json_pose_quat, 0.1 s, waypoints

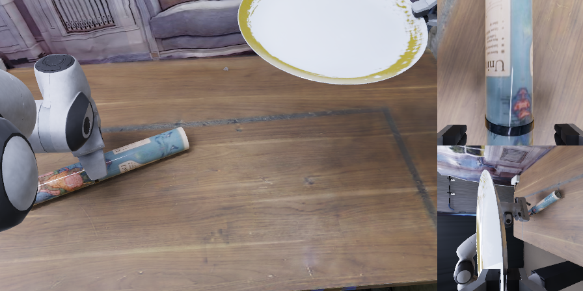R 498 -330 515, 0 93 -37, 0 -37 -93, 5. L 618 240 84, -1 0 -100, -94 -34 1, 75. Camera 15 5 875, 61 -6 -79, -10 -100 0
{"right": {"position": [0.498, -0.330, 0.515], "rotation": [0.560, -0.828, 0.001, -0.001], "gripper": 0.005}, "left": {"position": [0.618, 0.240, 0.084], "rotation": [0.004, 0.818, -0.575, -0.002], "gripper": 0.075}}

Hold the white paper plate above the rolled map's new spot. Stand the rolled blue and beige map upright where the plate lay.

{"right": {"rotation": [0.560, -0.828, 0.002, -0.001], "gripper": 0.000}, "left": {"position": [0.620, 0.239, 0.061], "rotation": [0.008, 0.822, -0.569, -0.007], "gripper": 0.078}}
